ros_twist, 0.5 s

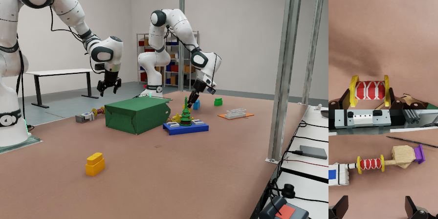R 34 20 149, -41 12 -91, 15 99 6, 89. L 408 351 70, -38 -28 -88, 58 -81 1, 60. Camera 1120 -907 397, -57 79 -24, 81 58 0

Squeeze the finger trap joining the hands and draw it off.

right_twist: {linear: {x: -0.097, y: -0.006, z: -0.048}, angular: {x: -0.07, y: -0.02, z: 0.21}}
right_gripper: {position: 0.089}
left_twist: {linear: {x: 0.000, y: 0.000, z: -0.021}, angular: {x: 0.00, y: 0.00, z: 0.00}}
left_gripper: {position: 0.020}
